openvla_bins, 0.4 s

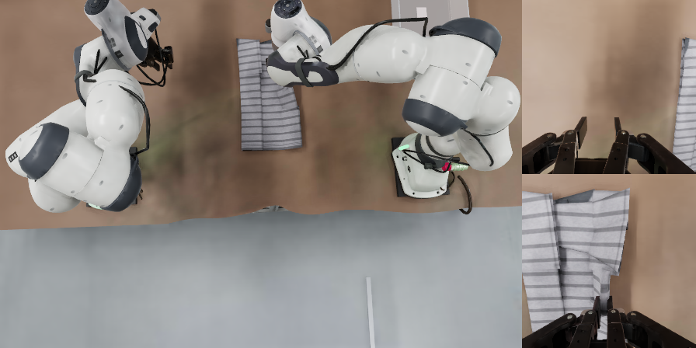R 84 -339 1289, 6 20 98, 100 -6 -4, 12. L -317 -351 1255, 22 16 96, 97 -9 -21, 40. Camera 1303, -1 -18 -98

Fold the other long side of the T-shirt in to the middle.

95 131 132 130 164 122 0 128 129 128 127 128 128 117
